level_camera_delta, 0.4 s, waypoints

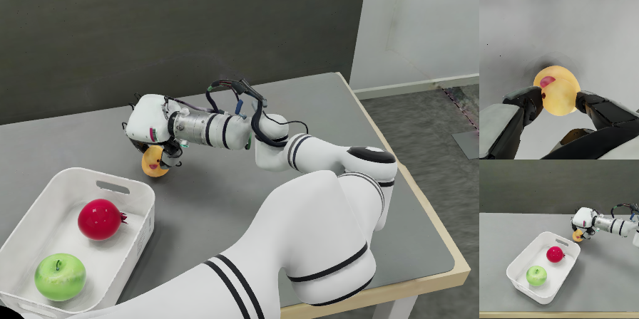R -173 794 783, -15 94 29, -84 -28 46, 28, tips 21 43 156, 19 96 163, 3 66 88, -17 69 82, -36 70 77. Camera 849, 0 72 70, 100 0 0

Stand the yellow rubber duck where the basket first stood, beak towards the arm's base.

R496510505500497500472t500500500
